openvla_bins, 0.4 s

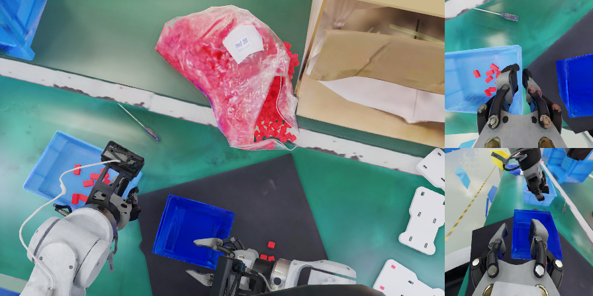R -50 197 909, -94 -19 29, 25 -96 16, 46. L -181 82 972, 19 -30 94, 89 45 -3, 5. Camera 1025, 0 -25 -97

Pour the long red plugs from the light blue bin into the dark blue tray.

180 97 85 126 97 128 98 151 129 84 130 166 130 0
